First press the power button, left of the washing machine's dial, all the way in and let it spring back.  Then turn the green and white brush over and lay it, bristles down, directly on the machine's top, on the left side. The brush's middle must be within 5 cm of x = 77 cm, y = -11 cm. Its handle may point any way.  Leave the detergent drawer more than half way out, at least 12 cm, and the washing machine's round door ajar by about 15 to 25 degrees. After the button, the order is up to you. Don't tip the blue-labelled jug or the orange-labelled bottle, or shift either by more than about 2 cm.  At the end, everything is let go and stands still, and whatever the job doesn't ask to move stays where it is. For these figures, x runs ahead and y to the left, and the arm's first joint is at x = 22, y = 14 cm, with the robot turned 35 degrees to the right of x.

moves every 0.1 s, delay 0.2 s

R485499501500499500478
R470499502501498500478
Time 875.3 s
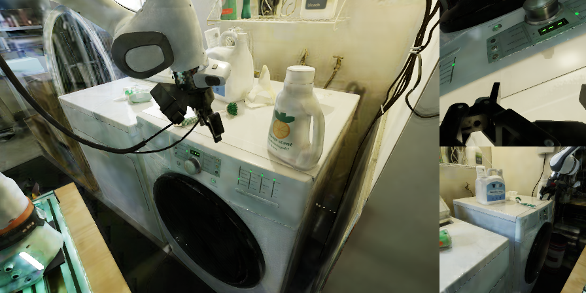C534 R496579387516596521452489587089e385467333

R457498503501497500481
R448496502502497499469
R443493501502497499477
R444493500502498498479
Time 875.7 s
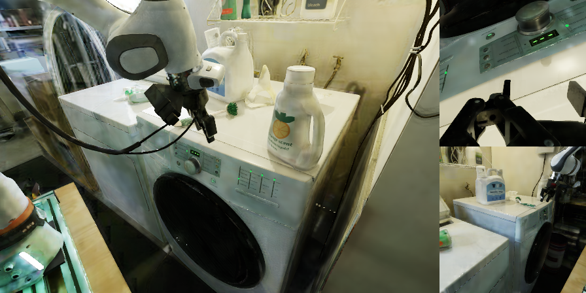C534 R490580388514597522450488586067e382467332

R445501500502497498469
R447509500503496498479
R456513500503497498482
R465523501503496498476
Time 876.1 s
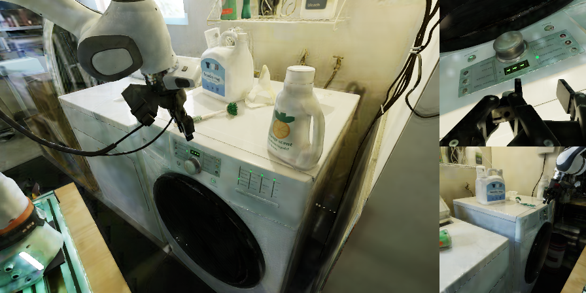C534 R475580389513596524446487583042e372467325

R471531502504495498485
R475538504504493498487
R482529502504494499494
R488533501503495499492
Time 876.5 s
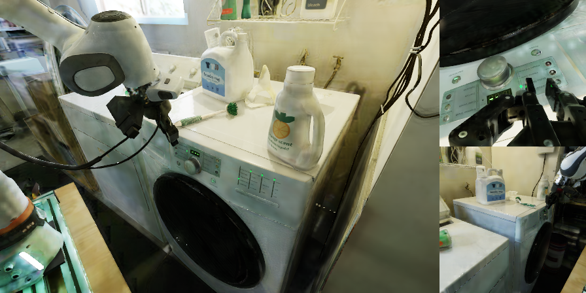C534 R465588390512596526443485581017e369468321

R492536502503495499492
R494532502503495499495
R497536500502496499500
R501535499501497499500
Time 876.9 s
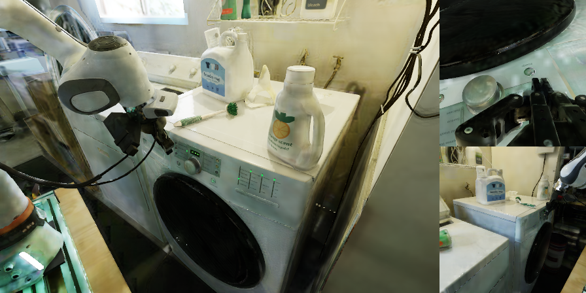C534 R460597391511595530439483577006e374468322

R502527498501497498500
R504526499500497498490
R506522501
R508518503
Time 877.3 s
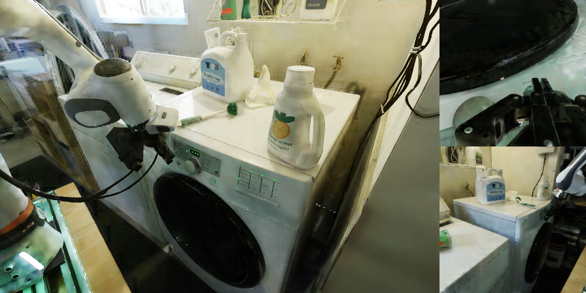C534 R459607391510594532437481575005e383468326

R512513506
R515508507
R515505508
R514503506
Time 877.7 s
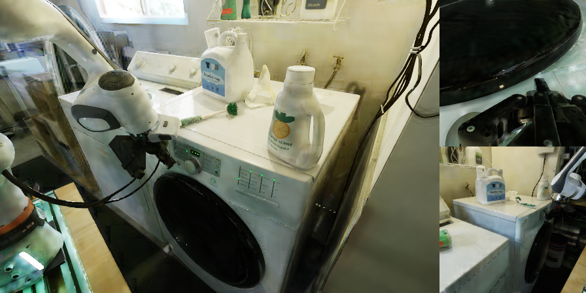C534 R458613392509594533436481574000e389468332

R513501506
R512500506
R512499507
R510499506
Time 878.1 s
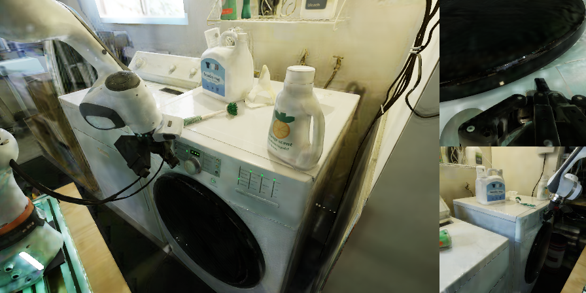C534 R461614394510594532436482574000e391468336

R508499504
R507499503
R507498503
R506497504
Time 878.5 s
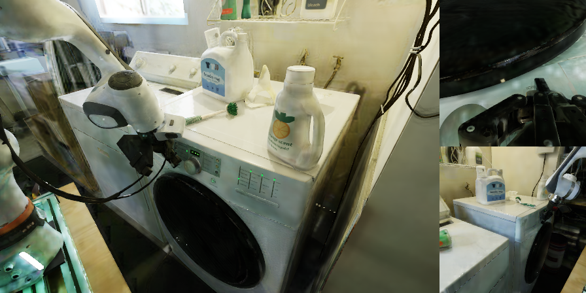C534 R462614395511594531436483575000e392469339

R506497504
R506497504
R506497504
R506497504
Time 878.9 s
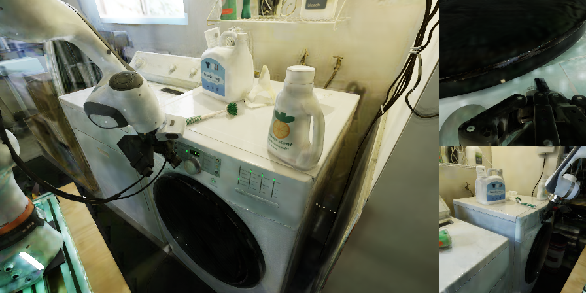C534 R462614395511594532435482574000e392469339

R506497504
R506497504
R506497504
R506497504
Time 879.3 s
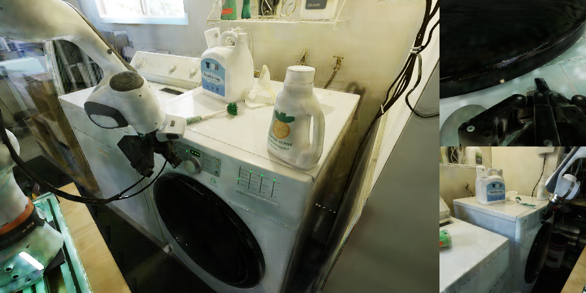C534 R462614395510594532435482574000e392469339

R506497504
R499495495
R492493485
R484487482
R475481481500500500500
R466465497498499500500
R461451513496498500500
R460441524495498500500
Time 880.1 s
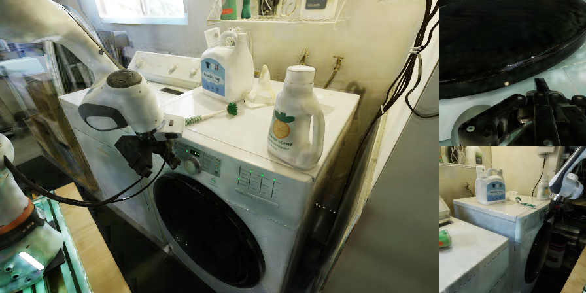C534 R461612392510595529433484573000e388468334

R462437525493498499500
R465440523492498498500
R469443522490498498500
R478455524490499498500
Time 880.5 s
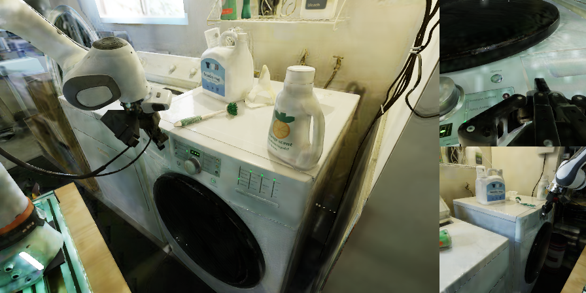C534 R451596402507596526429486569000e374467325

R485467526490500498500
R492480522491501498500
R498492526490501499500
R503499530490501499500
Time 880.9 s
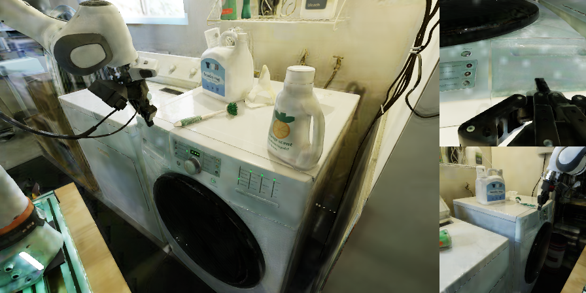C534 R443581413506598521426490567000e365468321

R505504533491501499500
R506507525492501499500
R506511521493502500500
R505514516493502499500
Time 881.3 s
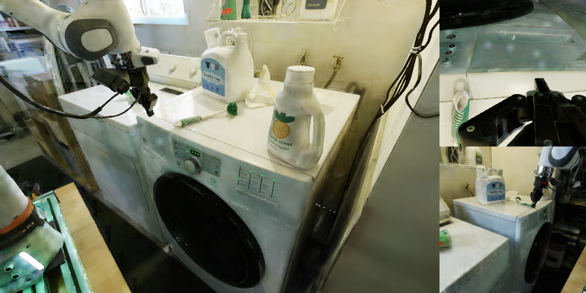C534 R442578423506598517424494565000e368468327

R504513512494502499500
R502515506494502499500
R502515501495502498500
R502514497496503498500
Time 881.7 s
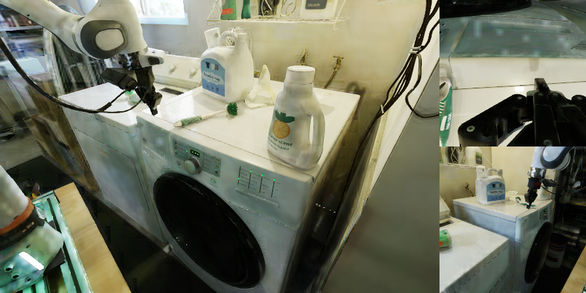C534 R443581430505599514424495565000e373467334

R502513496497503498500
R502513496498503497500
R502510496498503497500
R502512496498503497500
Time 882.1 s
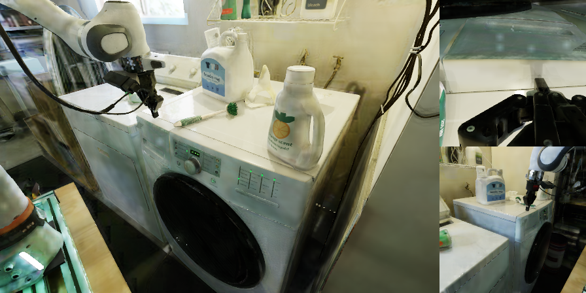C534 R443584431504599512424496565000e376467337

R502513496498502497500
R502511496498502496500
R501509495498502496500
R501509495498502497500
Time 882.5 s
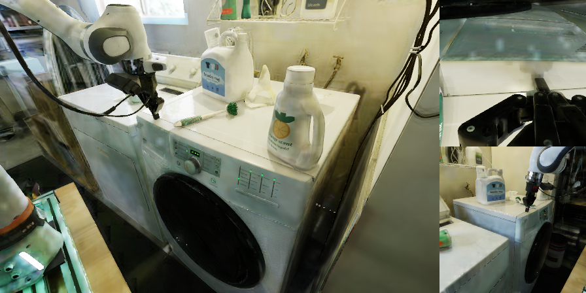C534 R443585431504599511424495565000e377467338

R501509494498503497500
R501509494498503497500
R501509494498503497500
R500509494498502497500
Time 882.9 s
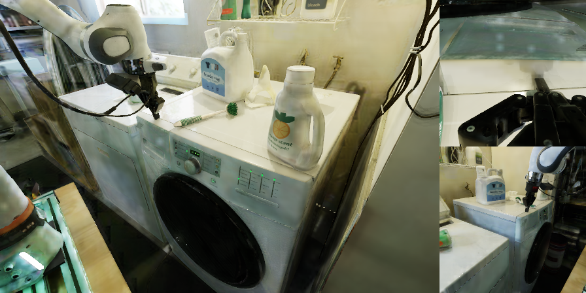C534 R443585431504599511424496565000e377467338

R500509494499502498500
R499509494
R499509493
R498509493
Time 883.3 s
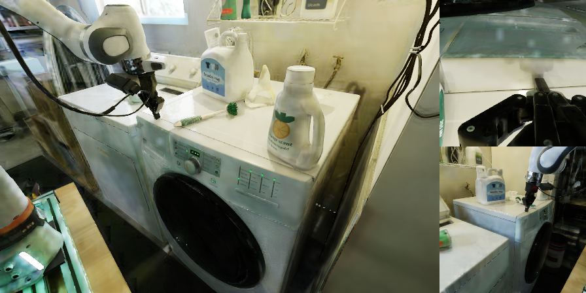C534 R444585431507599511425498566000e376467338

R498509493
R498509493
R498509493
R495513490
R491516488
R487516482
R482516476
R475516467497501501500
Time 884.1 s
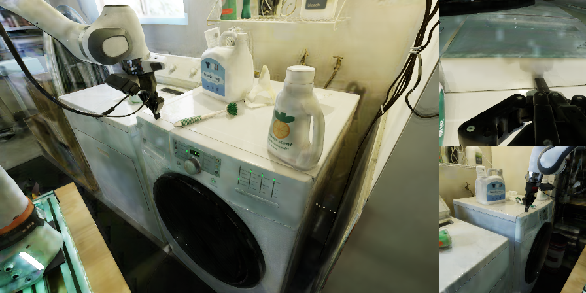C534 R444585431508599512425498566000e376467338

R469516458497501502500
R465516453497501502500
R462517450497501502500
R461517449497501503500
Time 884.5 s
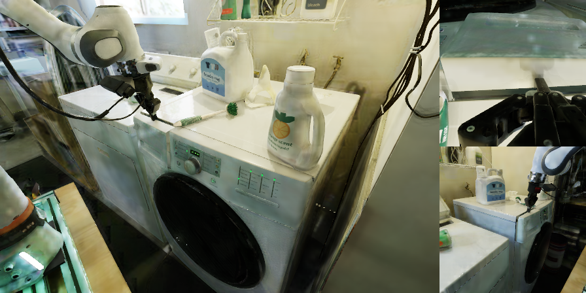C534 R441585428509599512425499566000e372467334

R461517448497501504500
R460517448497501504500
R460517447497501504500
R459517446497501505500
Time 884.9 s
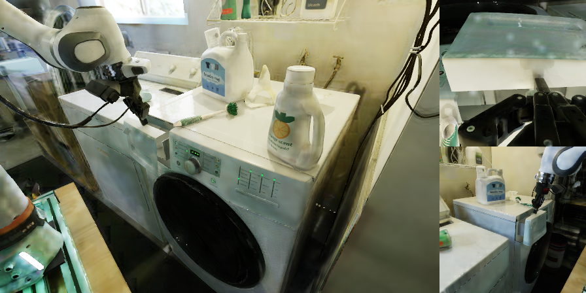C534 R434585419511599513425500566000e364468325

R459517446497501505500
R461517448497501505500
R463517452497500505500
R469517461497500505500
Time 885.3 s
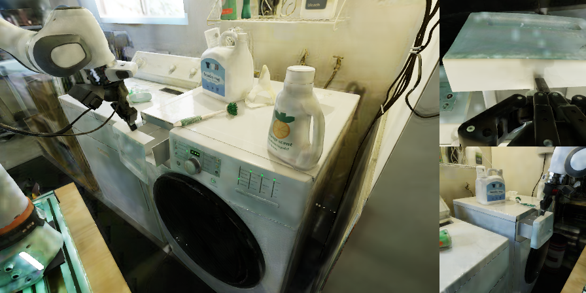C534 R428585410512599513425500566000e356472315

R473516467497500506500
R475515471497500506500
R480513479497500506500
R484511486498500506500
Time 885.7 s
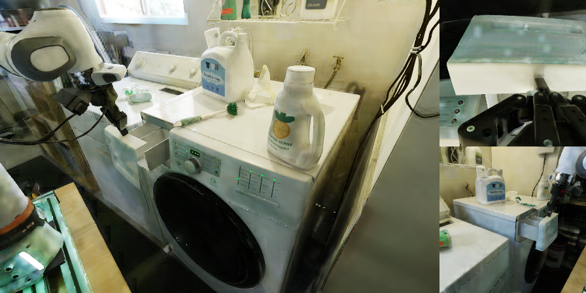C534 R423585403512598512425501566000e349476306

R488509491498500506500
R490508494498500506500
R491506497498500506500
R493505499498500506500
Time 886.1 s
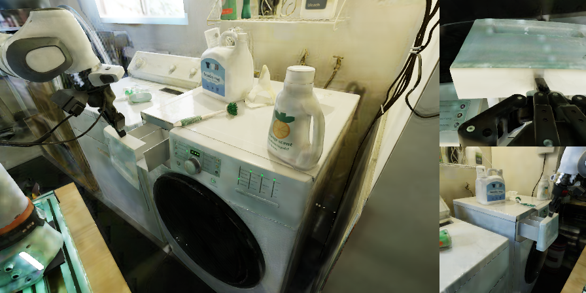C534 R423585401512599512425502566000e348477305

R494504501498500506500
R494504501498500506500
R494504500498500506500
R493504499498500505500
R493503498498500505500
R493504498498500505500
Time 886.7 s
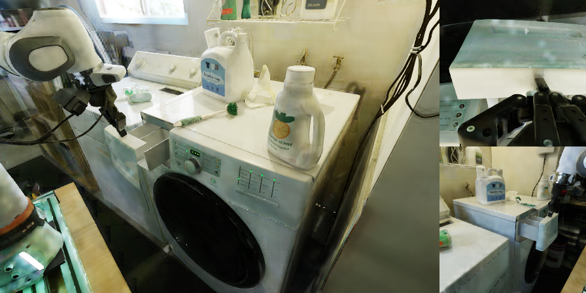C534 R423585402511599511425501567000e349476306

R493503498498500505500
R493503498498500505500
R493503497499500505500
R493503497499500505500
R493503497499500504500
R493503498499500504500
R493503498499499503500
R494503499
